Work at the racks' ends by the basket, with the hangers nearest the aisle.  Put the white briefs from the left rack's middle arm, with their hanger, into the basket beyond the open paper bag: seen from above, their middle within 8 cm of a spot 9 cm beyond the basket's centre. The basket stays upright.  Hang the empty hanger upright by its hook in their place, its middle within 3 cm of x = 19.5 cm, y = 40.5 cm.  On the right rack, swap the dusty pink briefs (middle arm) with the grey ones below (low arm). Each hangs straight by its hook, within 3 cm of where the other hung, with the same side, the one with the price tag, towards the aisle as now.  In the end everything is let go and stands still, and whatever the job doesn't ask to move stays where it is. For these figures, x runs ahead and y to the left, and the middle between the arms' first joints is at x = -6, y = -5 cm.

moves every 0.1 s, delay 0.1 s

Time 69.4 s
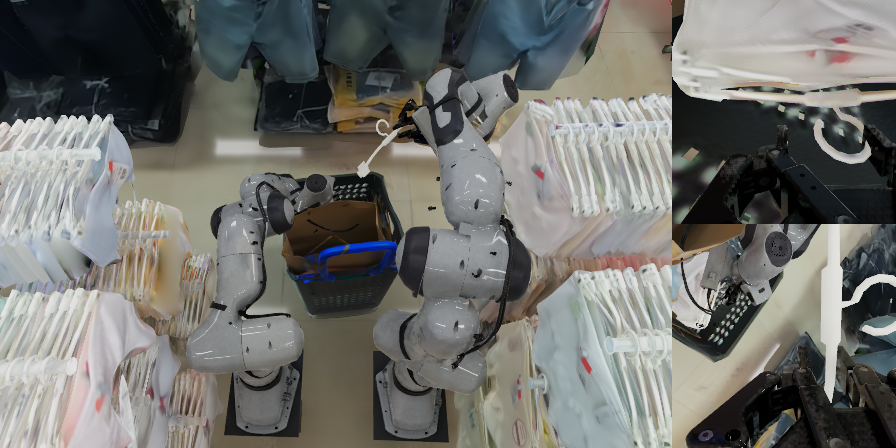C561 R540757465440575528442435548024e552682333 L487906486505597523413515453063e446765400

hold
hold
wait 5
L500493499
L500486499
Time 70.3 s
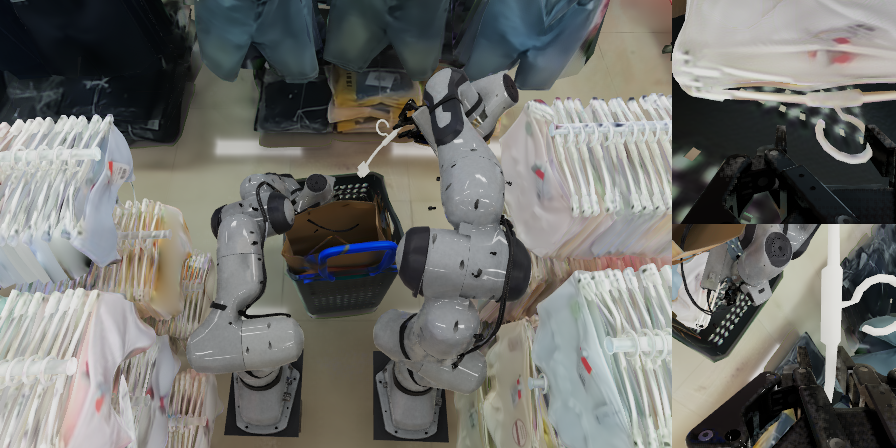C561 R540757465440575528442435548024e552682333 L487906486505597523413516453063e446764400

R499500500 L498476498499500500500
R497500499 L496470498
R485500495501500501490 L492467499497501501500
R473500492501501502490 L490466501497501501500
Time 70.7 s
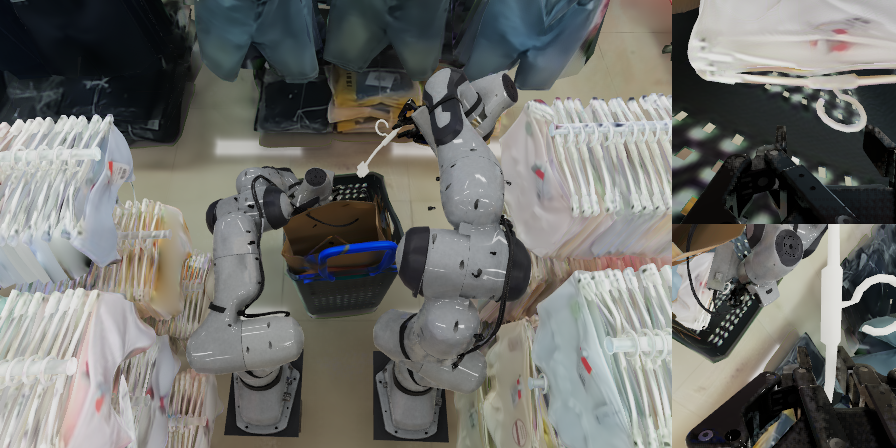C561 R539756465439574527442435548024e552682332 L486897486504597523413515453063e444756400

R478500492 L493477500
R478501492501502501490 L493479498498501499500
R474501491502502502490 L493478497497502499500
R466502488502502502490 L490469500497502500500
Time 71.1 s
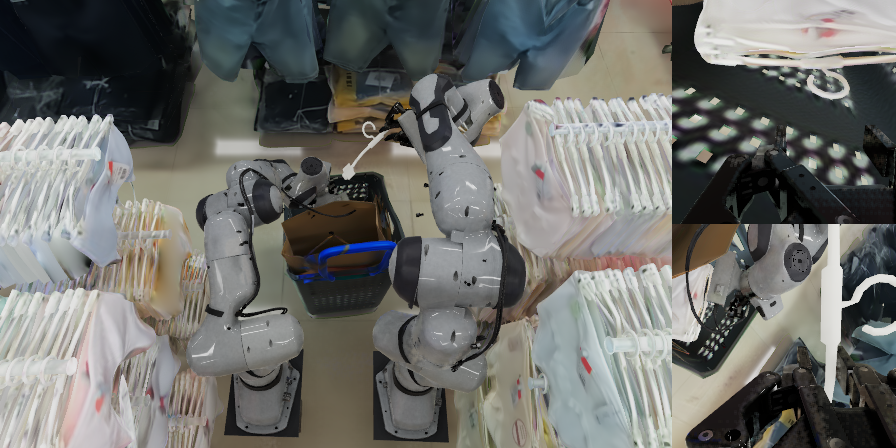C561 R527756462437572529445432548024e548681327 L483885487505598520412514454063e440747398

R465501486502502502490 L490469499497502501500e492474493
R468500486501501503490 L494474495497502500500
R469501487502501504490 L493474495497501500500
R480501492 L494482496
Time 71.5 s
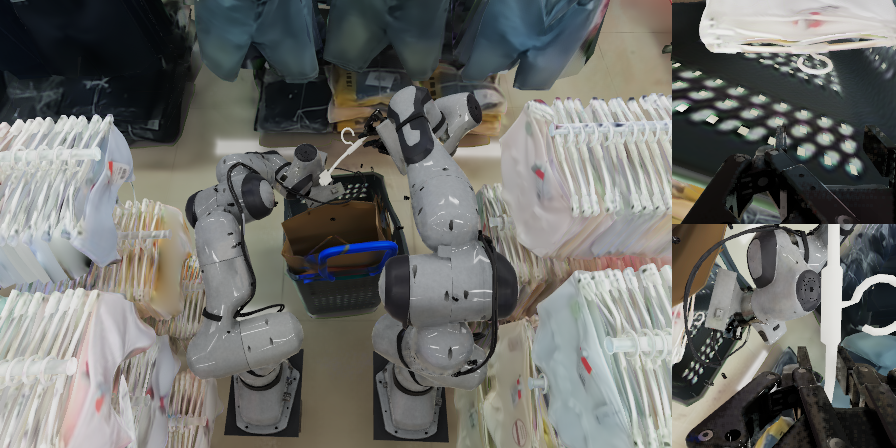C561 R514756457435569531448429548024e544680322 L480875488504598518412512455063e437739396

R480501491501501502490 L494481496497501500500
R476501488501500503490 L496480495497502500500
R466501484502500504490 L492471496497502500500
R479502489 L494479496
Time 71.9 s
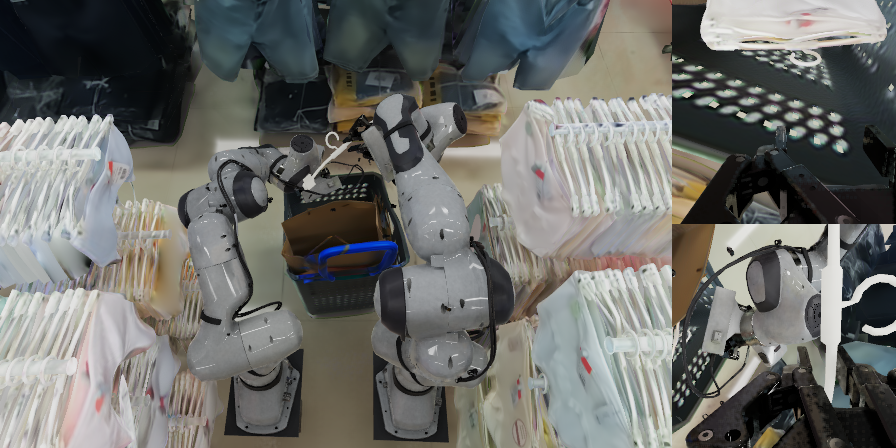C561 R502756451431565532452426547024e542680317 L476864488504599515411510456063e433733393

R481502490501500503490 L496482494497501500500
R476502488501499504490 L496479495497502500500
R468503482502498505490 L492468496496502501500
R480502487 L493478495
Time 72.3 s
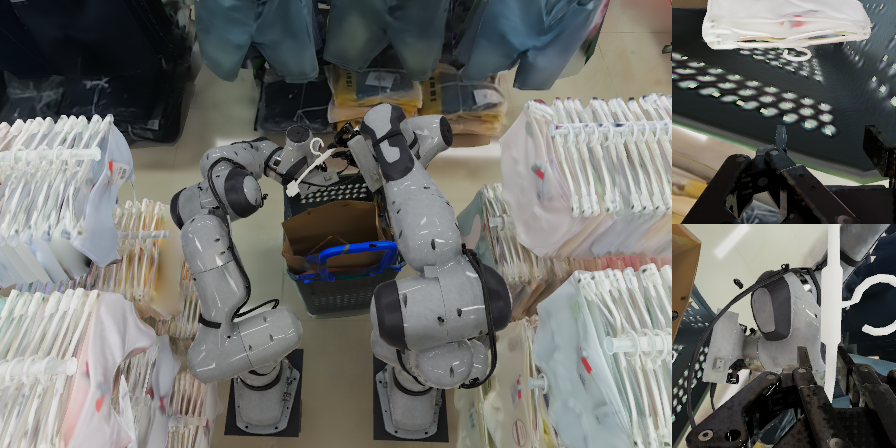C561 R491756446427560532456422545024e540681313 L474855487503599512410508457063e431727390

R483503488501499503490 L496482495497501500500
R478503486501498505490 L496479495497501499500
R469505479502497506490 L490467496497501499500
R481504486502499503490 L492476496e501483490
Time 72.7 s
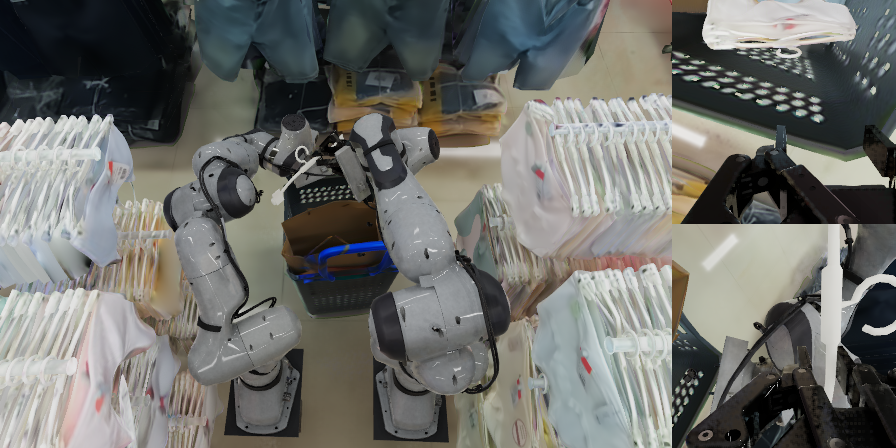C561 R481757440422555530460419542024e540681309 L471845486503600508410506457063e430722387

R483503486501499503490 L496481495497502500500e503486492
R479504484501497504490 L496479496497502500500
R471507477502496506490 L491467497497501500500
R483505485502498503490 L492477496
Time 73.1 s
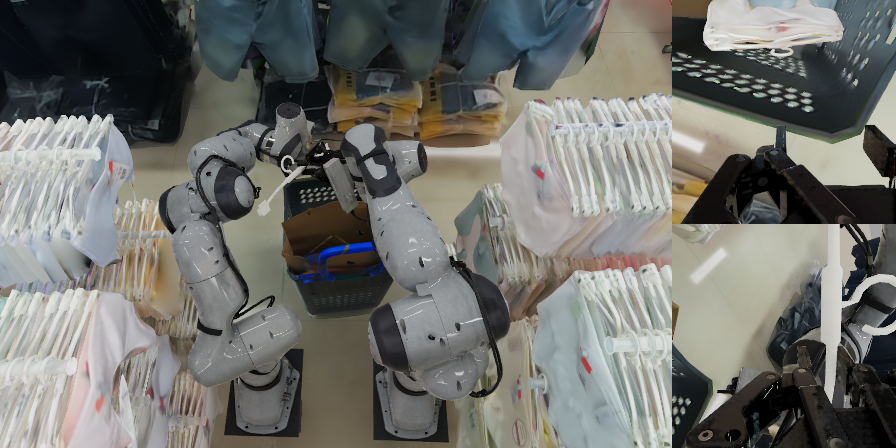C561 R472758433417549527463416540024e539681307 L468835486503600506410505458063e430716383

R484504486502498503490 L495483495498501499500
R479503483502496504490 L497481496497501499500
R470506477502495506490 L492470497497501500500
R484505486501498503490 L494478497
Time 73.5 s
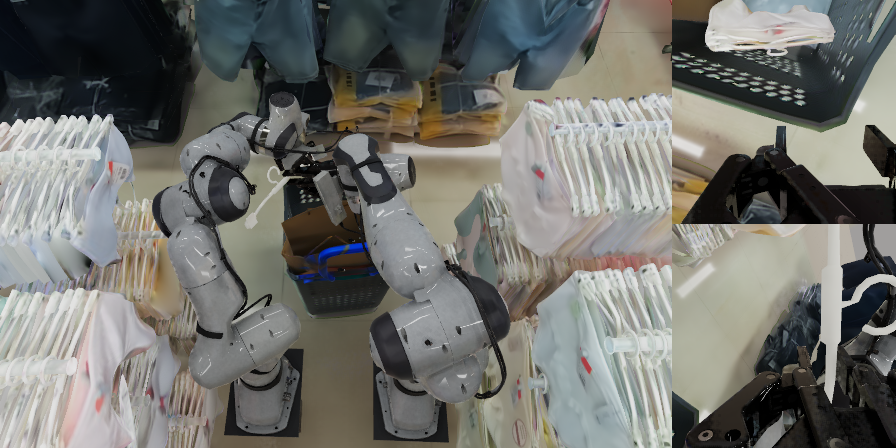C561 R462760426413543524467413536024e539681305 L465826485504600503409504458063e429713380

R483503488502497504490 L498484496
R477503485503495504490 L497483496498500499500
R469506479502494505490 L492473496
R482505489501497503490 L494480496e505490492
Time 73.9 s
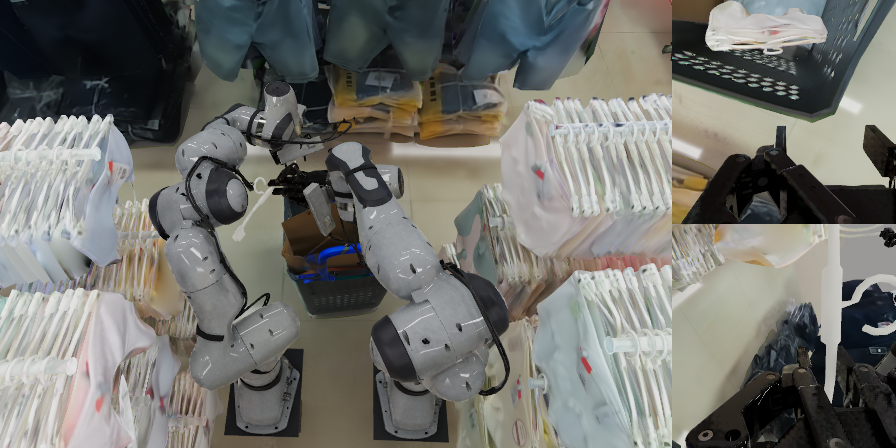C561 R454760420409537520470410532024e540681306 L464820485504600502410504458063e429709378

R483503490502497503490 L498485495498501500500e505491493
R477505486503495504490 L497484494
R467507480503493505490 L493475494498500500500
R480505490502496503490 L495482495
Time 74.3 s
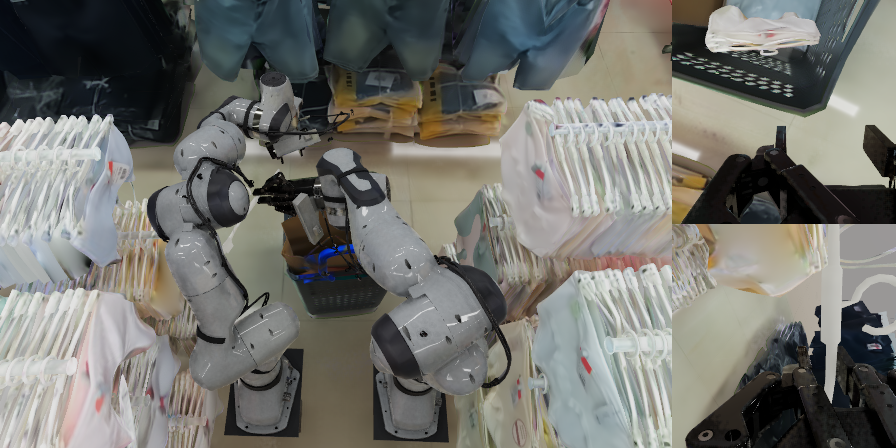C561 R442762413406531513473407526024e539681309 L461811484503600500410503457063e430705374

R482503492502496504490 L497486494
R476502489504494505490 L497484494498500499500
R466505483504492505490 L494476492
R479505492502496503490 L496482494
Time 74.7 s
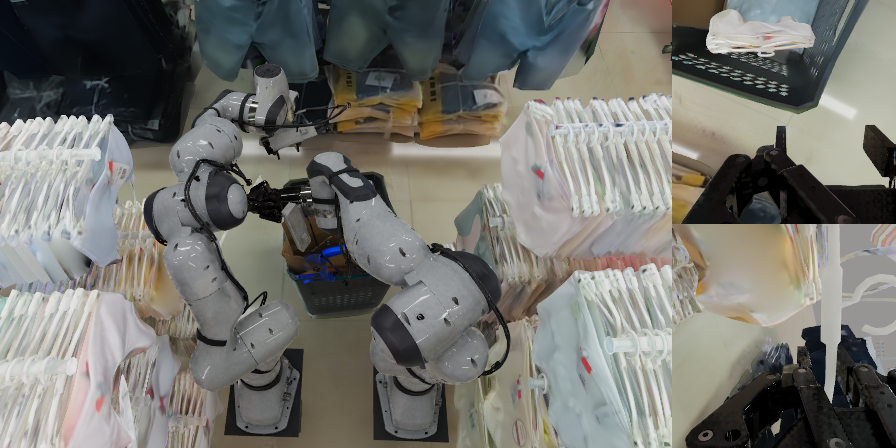C561 R434763408403525507477405521024e539681314 L460805482504600499410503457063e430703372

R480502493503496503490 L498487494499500499500
R476503488505494504490 L496485493
R466505484505492506490 L493477491498500499500
R479505493503495504490 L496483492
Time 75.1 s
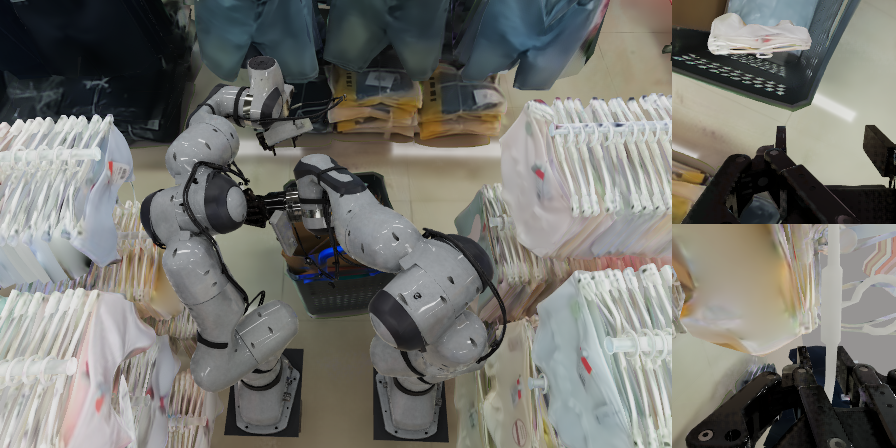C561 R422764403402518498482403513024e537681323 L457796480505600498410503456063e430700368

R481504493503495503490 L498487493
R476503489505494503490 L496487494499500498500
R470505485504493504490 L494481492
R479506493503496503490 L496484493e506492492
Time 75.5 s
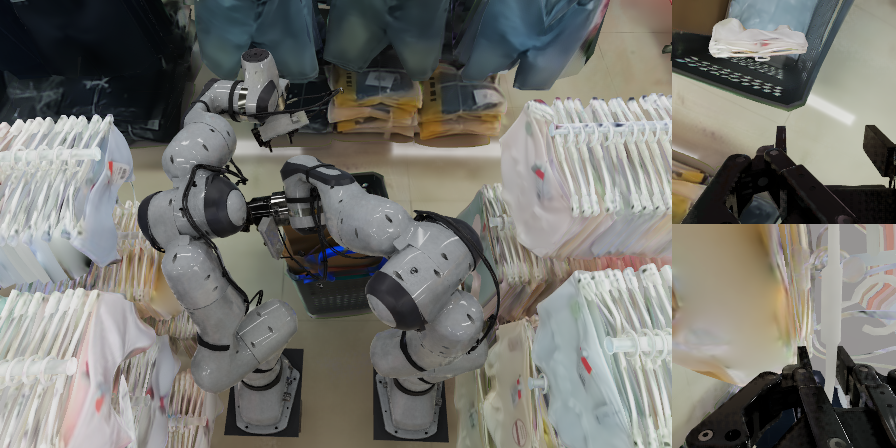C561 R413764399401513491486401508024e536682330 L456791479506600497411504455063e431697365

R485503495503497503490 L499489494e507494494
R486501493503497502490 L498490494498500500500
R486503493503497502490 L496490494
R490504497502498502490 L497491496
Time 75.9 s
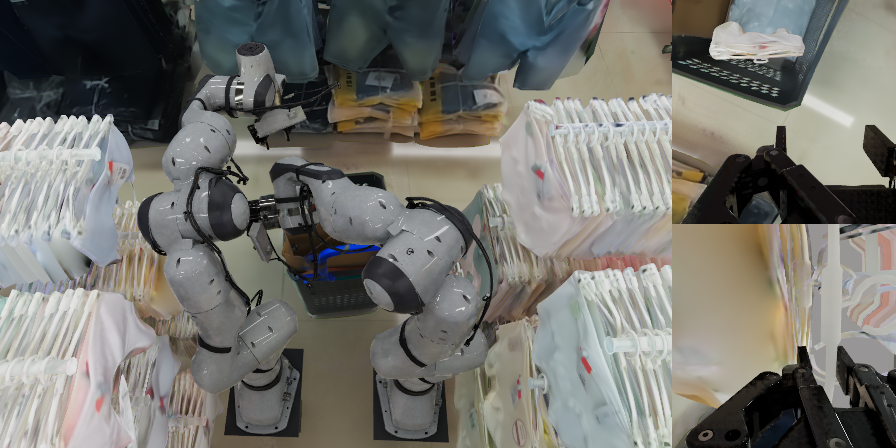C561 R406765396401509486490401503024e534684338 L454786477506600496411504455063e433695363

R493503497 L499494496
R493502496502498501490 L499494495499500499500
R493501496 L498494496
R493502497501498501490 L498495496
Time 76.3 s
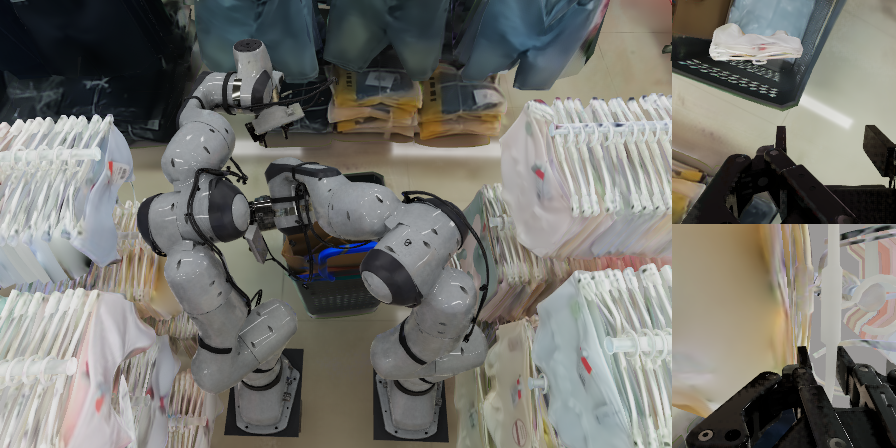C561 R403766395401507484493400501024e534686341 L453783476507600496411504454063e433694362

R494503497 L499495496
R496502498501499500490 L500496496
R499502498 L500498497
L501500497
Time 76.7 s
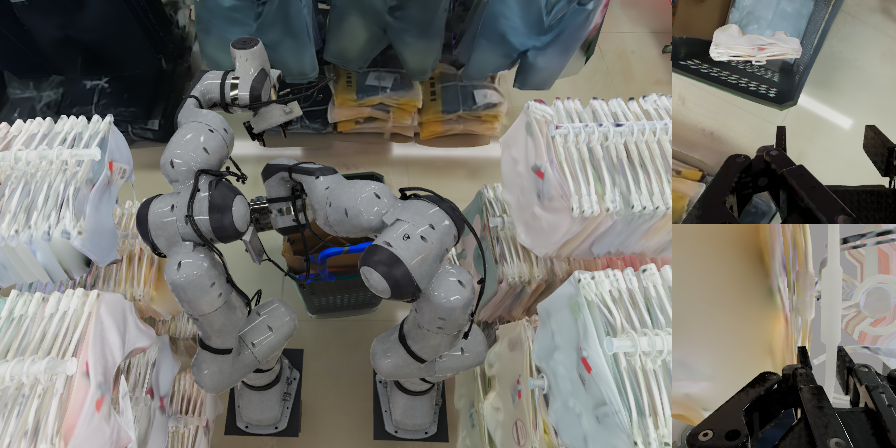C561 R401766394402506483494400500024e533687343 L453781476507600496411504454063e433694361

L501500498
L501500498
L501500498
hold
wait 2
